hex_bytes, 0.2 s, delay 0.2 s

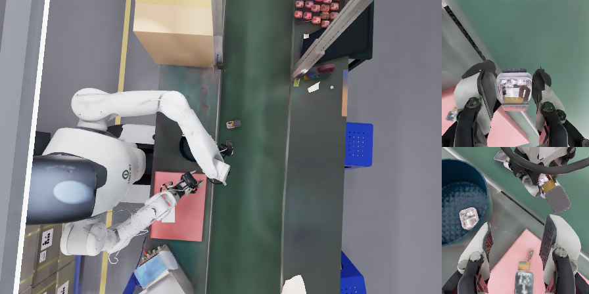R -113 1139 -91, 68 53 51, 60 0 -80, 55. L 5 1207 -59, 11 99 -5, 91 -12 -39, 37. Camera 1281, 0 100 5, 100 0 0

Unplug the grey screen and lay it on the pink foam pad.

83A7C986E8168387FD88484574D77487B7B0992FFF
